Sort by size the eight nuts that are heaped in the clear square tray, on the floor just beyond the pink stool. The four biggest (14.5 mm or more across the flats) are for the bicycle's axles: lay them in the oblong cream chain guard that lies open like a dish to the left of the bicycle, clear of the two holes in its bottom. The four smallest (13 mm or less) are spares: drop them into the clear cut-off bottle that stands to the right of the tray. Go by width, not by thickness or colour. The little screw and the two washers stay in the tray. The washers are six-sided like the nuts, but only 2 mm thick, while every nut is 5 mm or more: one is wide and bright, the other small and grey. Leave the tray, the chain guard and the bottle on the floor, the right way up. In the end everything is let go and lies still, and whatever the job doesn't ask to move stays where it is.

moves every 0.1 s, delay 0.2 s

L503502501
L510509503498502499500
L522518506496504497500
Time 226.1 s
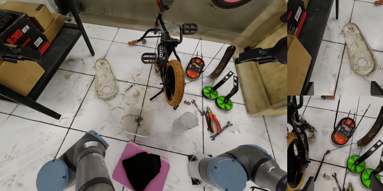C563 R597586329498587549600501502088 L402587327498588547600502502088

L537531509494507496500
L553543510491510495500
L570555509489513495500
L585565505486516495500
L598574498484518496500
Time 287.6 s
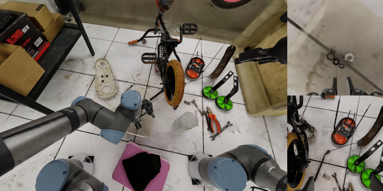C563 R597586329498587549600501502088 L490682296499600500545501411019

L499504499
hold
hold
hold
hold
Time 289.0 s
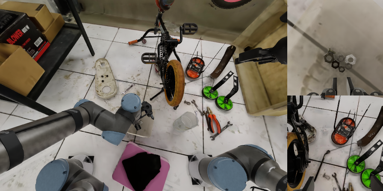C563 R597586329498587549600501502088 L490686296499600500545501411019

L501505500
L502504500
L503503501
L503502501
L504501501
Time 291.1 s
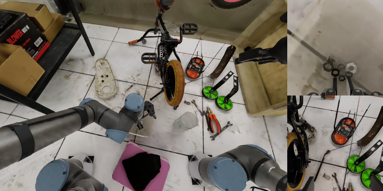C563 R597586329498587549600501502088 L493688297499600500545500411019

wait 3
L500500500500500500481
L500500500500500500481
L500500500500500500481
hold
L500500500500500500491
L500500500500500500491
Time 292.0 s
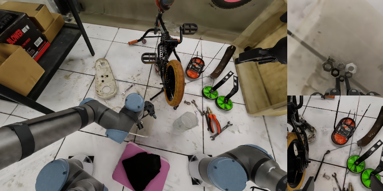C563 R597586329498587549600501502088 L493688297499600500545500411010

L500491501500500500491
L501469501
L500447501
L500440500
L499451499
L499467499
L499482499
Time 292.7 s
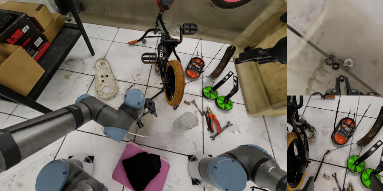C563 R597586329498587549600501502088 L493679298499600500545500411010

L500491500
L500496500
L500498500
hold
hold
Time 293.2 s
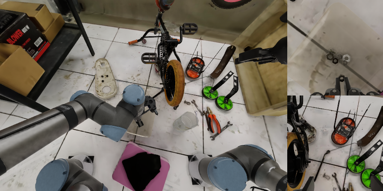C563 R597586329498587549600501502088 L493672297499600500545500411010

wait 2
L504497502
L516490506
L533478511
L555466515
L576453516
L595443513
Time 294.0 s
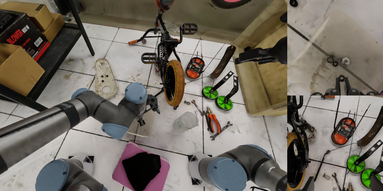C563 R597586329498587549600501502088 L496670299499600500545501411010

L610435506
L588449502
L593447493
L594447484
L598445475
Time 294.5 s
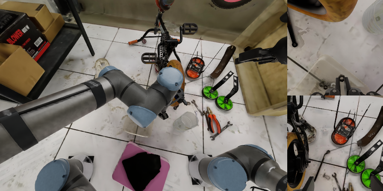C563 R597586329498587549600501502088 L525652302499600500545501411010

L595447469
L583454467
L563465472
L541478480
L524488487
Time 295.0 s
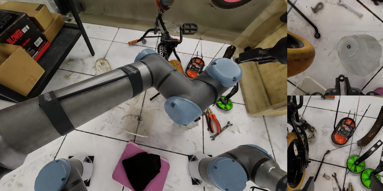C563 R597586329498587549600501502088 L552636294499600500545501411010

L512494493
L506498496
L503500498
hold
hold
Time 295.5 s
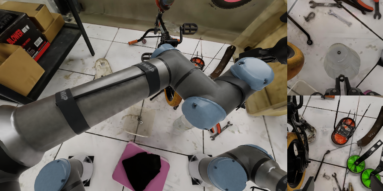C563 R597586329498587549600501502088 L558633290499600500545501411010

hold
hold
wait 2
L499500501500500499516
L499500501500500499516
L499499501500500499516
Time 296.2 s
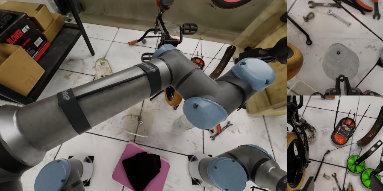C563 R597586329498587549600501502088 L559633290499600500545501411010

L500499500500500500516
L500499500500500500513
hold
hold
hold
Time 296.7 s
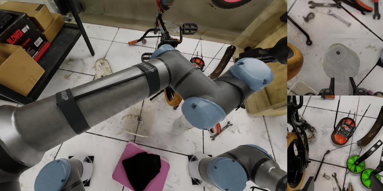C563 R597586329498587549600501502088 L558633290500600500545500411026

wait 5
L495504503
L483513511500496500500
L463527523500492500500
L439542534500486500500
L415557540500481500500
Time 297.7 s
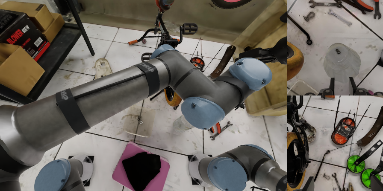C563 R597586329498587549600501502088 L556635292499600500546500411026

L395569539500477500500
L413556529500481500500
L404561521500480500500
L400563512500479500500
L393567503500477500500
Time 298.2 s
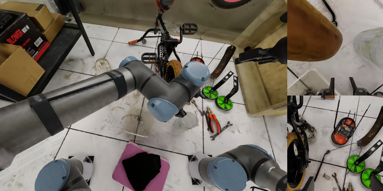C563 R597586329498587549600501502088 L531652303499600500562500422026

L395566495500477500500
L407558489500480500500
L429545487500484500500
L454529490500490500500
L473517493500494499500
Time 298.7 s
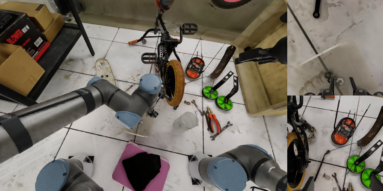C563 R597586329498587549600501502088 L504669305499600499577500436026

L486509496500497499500
L493504498
L497502499
hold
hold
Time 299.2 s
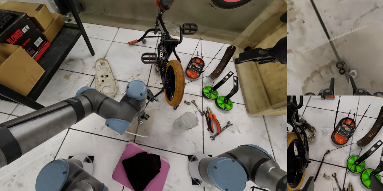C563 R597586329498587549600501502088 L495675303500600499581500442026

hold
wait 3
L499502500500508501500
L498505500500516501500
L497508499500524501500
L496511499500529500500
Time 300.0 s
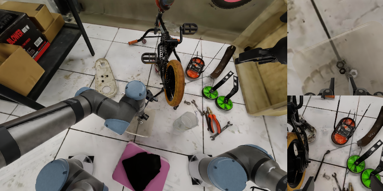C563 R597586329498587549600501502088 L495675303500600499579500439026

L495512499500532500500
L495513499500533500500
L495513499500534500500
L495513499500534500500
L495513499500534500500
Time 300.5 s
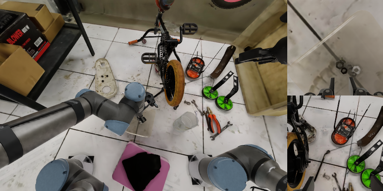C563 R597586329498587549600501502088 L494678303500600500559500420026

L495513499500534500500
L495513499500534500500
L495512499500534500500
L495512499500534500500
L495512499500534500500
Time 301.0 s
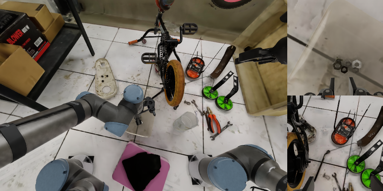C563 R597586329498587549600501502088 L492682302500600500524500403026

L496510499500526500500
L498510499500518500500
L499509499500510500500
L499509500500505500500
L499509500
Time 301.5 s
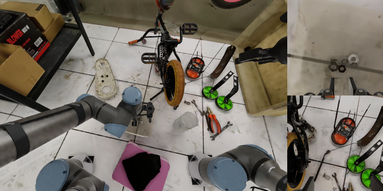C563 R597586329498587549600501502088 L491685302500600500497500400026

L499509500
L500507500
L501506500
L502505499
L503503499
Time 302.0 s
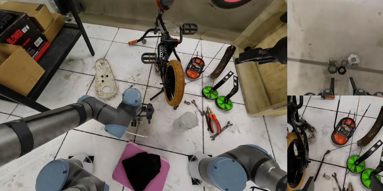C563 R597586329498587549600501502088 L491687302500600500494500400026

L503502499
L504501499
L504501500
L505500500
L505500500
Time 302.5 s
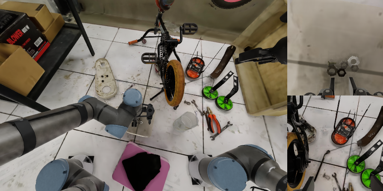C563 R597586329498587549600501502088 L492688302500600500494500400026

L505500500
L505500500
L505500500
L505501500
L505501500
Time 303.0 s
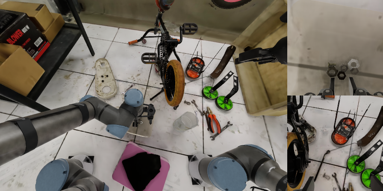C563 R597586329498587549600501502088 L493688302500600500494500400026

L505501500
L504500500
L503500500
hold
hold
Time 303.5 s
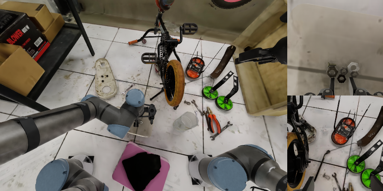C563 R597586329498587549600501502088 L494688302500600500494500400026

hold
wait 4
L499500500500500500475
L499500500500500500475
L499500500500500500475
hold
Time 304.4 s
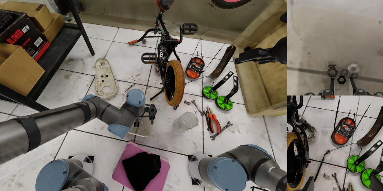C563 R597586329498587549600501502088 L494688302500600500494500400026

L499500500500500500485
L499500500500500500487
L500500500500500500487
L500500500500500500487
hold
L501493501
L503473505
L504447507
L504419508
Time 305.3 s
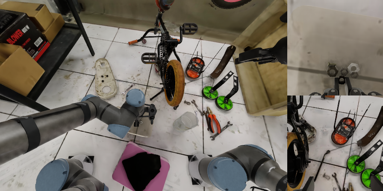C563 R597586329498587549600501502088 L494687302500600500494500400014

L502400503
L499395497
L497410494
L497436494
L498461495
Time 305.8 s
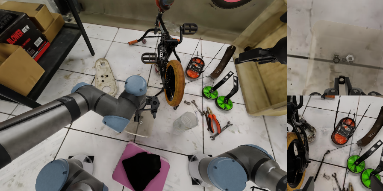C563 R597586329498587549600501502088 L495665303500600500494500400014

L499479497
L500489499
L500495500
L500497500
hold
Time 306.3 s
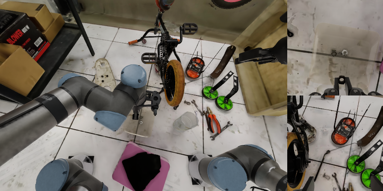C563 R597586329498587549600501502088 L494653302500600500494500400014

hold
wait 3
L507498502
L524491505
L551482508
L582474507
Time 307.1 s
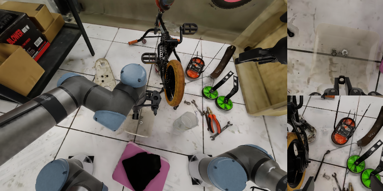C563 R597586329498587549600501502088 L495652302500600500494500400014

L611468503
L634467493
L609475490
L614479479
L612484470
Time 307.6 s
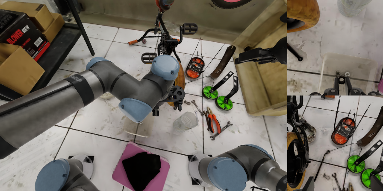C563 R597586329498587549600501502088 L520644303500600500494500400014

L607487465
L589491467
L562495474
L537498483
L519500490
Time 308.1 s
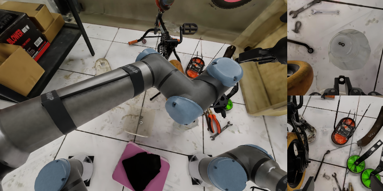C563 R597586329498587549600501502088 L554638294500600500494500400014

L509501495
L504501498
hold
hold
hold
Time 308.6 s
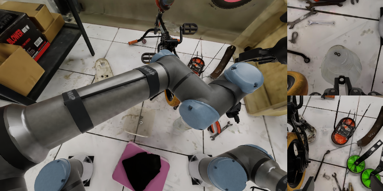C563 R597586329498587549600501502088 L559638291500600500494500400014

hold
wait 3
L499500500500500500514
L499499500500500500511
L500499500500500500511
L500499500500500500511
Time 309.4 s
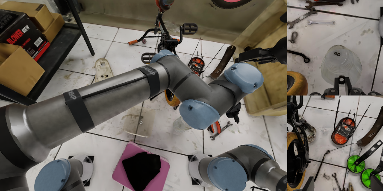C563 R597586329498587549600501502088 L559638291500600500494500400014

L500499500500500500509
hold
hold
hold
hold
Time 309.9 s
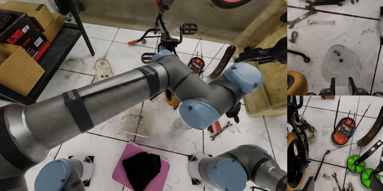C563 R597586329498587549600501502088 L558638291500600500494500400024

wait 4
L498501501500499500500
L493503503500494500500
L484506507500488500500
L474509512500479500500
L463513516500471500500
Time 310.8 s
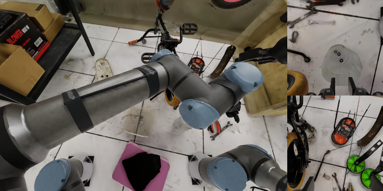C563 R597586329498587549600501502088 L558638292500600500496500400024

L452516520500463500500
L443520521500456500500
L435523521500450500500
L429525519500446500500
L425528517499443500500
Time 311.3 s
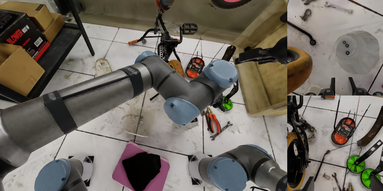C563 R597586329498587549600501502088 L545642298500600500532500405024

L423529513499441500500
L423531509499440500500
L425531505500441500500
L429531501500443500500
L434530497500447500500
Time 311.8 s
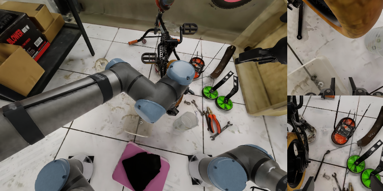C563 R597586329498587549600501502088 L522651303500600500580500440024

L441527495500452500500
L449524494500459500500
L459520494500467500500
L471515495500476500500
L481510496500484500500
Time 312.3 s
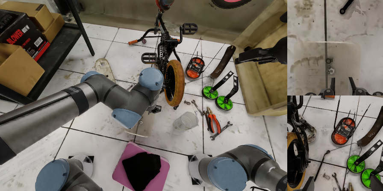C563 R597586329498587549600501502088 L506658303500600500599500483024

L489507497500491500500
L494504498500495500500
L497503499
L498502499
hold
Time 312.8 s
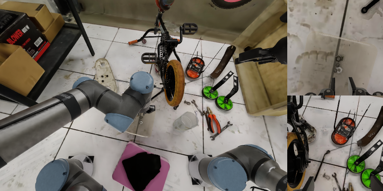C563 R597586329498587549600501502088 L500661302500600500600500500024

hold
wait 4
L502514504
L502547509
L501578511
L499585509
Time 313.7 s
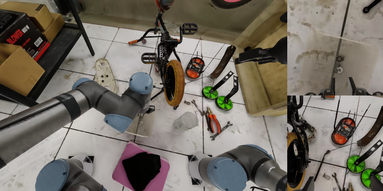C563 R597586329498587549600501502088 L500663302500600500600500501024

L499568505
L498545502
L499525500
L499512500
L500506500
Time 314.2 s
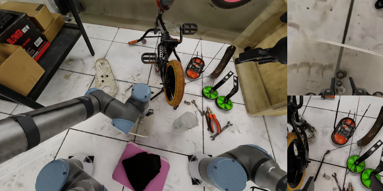C563 R597586329498587549600501502088 L500682305500600500600500501024

L500503500
hold
hold
hold
hold
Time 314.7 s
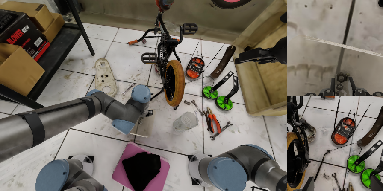C563 R597586329498587549600501502088 L500684305500600500600500501024

hold
L499499501500492500500
L498500501500485500500
L497500502500477500500
L497500503500472500500
L497500503500470500500
L496500503500469500500
L496501502500468500500
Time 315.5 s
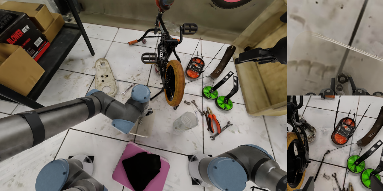C563 R597586329498587549600501502088 L499685305500600500599500517024

L496501502500468500500
L496501502500468500500
L496501503500468500500
L496501503500468500500
L496501503500468500500
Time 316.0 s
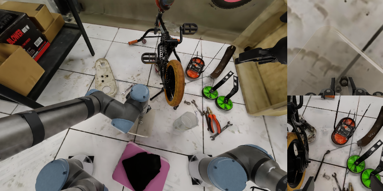C563 R597586329498587549600501502088 L498685306500600500586500551024

L496501503500467500500
L496501503500467500500
L496501503500467500500
L497501502500468500500
L498503502500476500500
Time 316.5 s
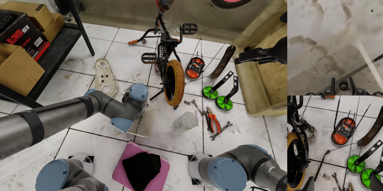C563 R597586329498587549600501502088 L497685307500600500564500577024

L498504501500483500500
L499506501500490500500
L499506500500495500500
L500507500
L500506500
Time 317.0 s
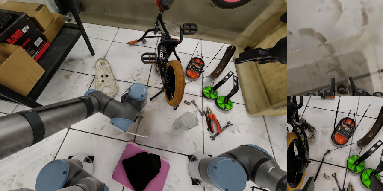C563 R597586329498587549600501502088 L496686307500600500547500588024

L500506500
L501505500
L501504499
L502503499
L503502498
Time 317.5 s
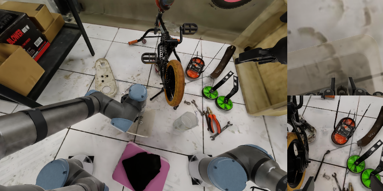C563 R597586329498587549600501502088 L496688307500600500546500589024

L504501498
L504501498
L504500498
L504500498
L505500499
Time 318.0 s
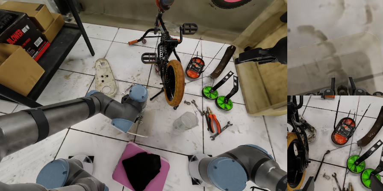C563 R597586329498587549600501502088 L497688307500600499546501589024

L505500499
L504500499
L503499500
L502499500
hold
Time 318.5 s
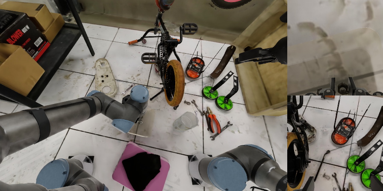C563 R597586329498587549600501502088 L498688306500600499546501589024

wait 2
L501500500500500500476
L501500500500500500476
L500500500500500500476
hold
L500500500500500500485
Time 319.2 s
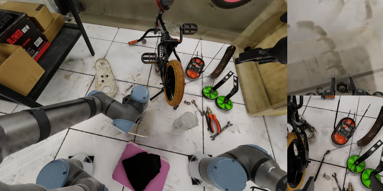C563 R597586329498587549600501502088 L498688306500600500546500589016

L500500500500500500485
L500489500500500500485
L500468500
L500457500
L500462500
L500472500
L500484500
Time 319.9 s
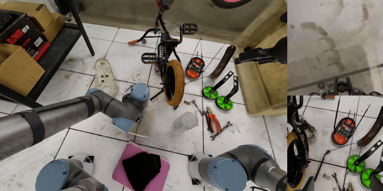C563 R597586329498587549600501502088 L498683306500600499546501589016

L500492500
L500496500
L500498500
hold
hold
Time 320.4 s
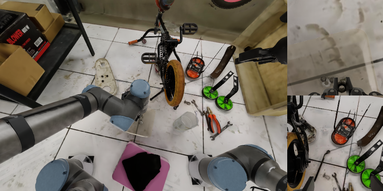C563 R597586329498587549600501502088 L498678306500600500546500589016

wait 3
L499500503
L496500512500502500490
L491499525500505500490
L484499541500508500490
L475498557500511500490
L466498571500514500490
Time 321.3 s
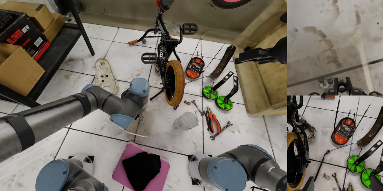C563 R597586329498587549600501502088 L497677310500600500548500588016

L455498582500516500490
L445499591500518500490
L434500596500520500490
L423501598499521500490
L415502596499521500490
